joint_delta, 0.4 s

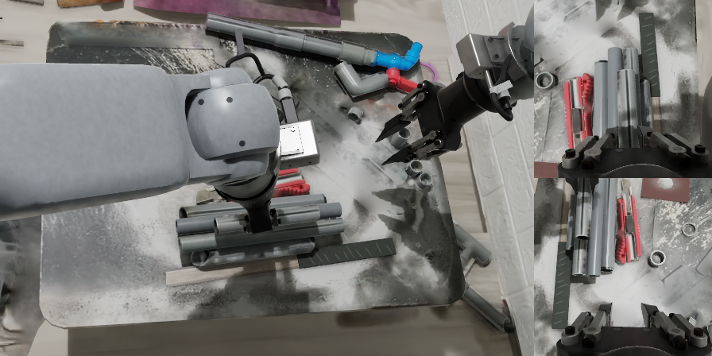R joints 63 56 -121 91 61 -10 -46, 485 -171 121, -2 31 -95, 100 9 0, 33. L joints -40 -58 92 -104 -73 41 18, 408 -9 79, 2 -34 -94, -100 -9 1, 21. Camera 156 193 863, 35 -24 -90, -10 -97 22

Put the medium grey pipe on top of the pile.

R500500500500500500500501 L517492508512508487489494
